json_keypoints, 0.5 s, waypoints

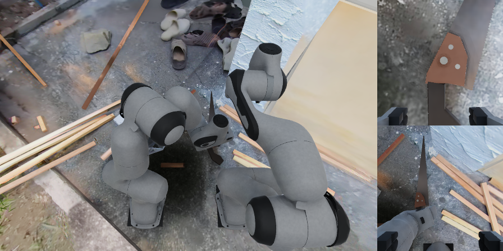R 327 -225 408, 0 -1 -100, 0 -100 1, 78. L 253 -117 74, -1 0 -100, 33 -94 0, 61. Camera -193 34 1156, 47 -2 -88, 1 -100 2
{"right": {"points": [326.8, -223.8, 527.6, 326.6, -175.8, 407.2, 326.7, -273.8, 408.0]}, "left": {"points": [254.0, -117.2, 193.7, 266.6, -155.3, 73.5, 239.6, -78.5, 73.9]}}

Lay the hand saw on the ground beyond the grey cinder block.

{"right": {"points": [326.8, -223.8, 527.8, 326.7, -175.8, 407.4, 326.7, -273.8, 408.2]}, "left": {"points": [251.3, -115.5, 154.1, 261.8, -147.0, 33.9, 239.8, -83.0, 34.2]}}
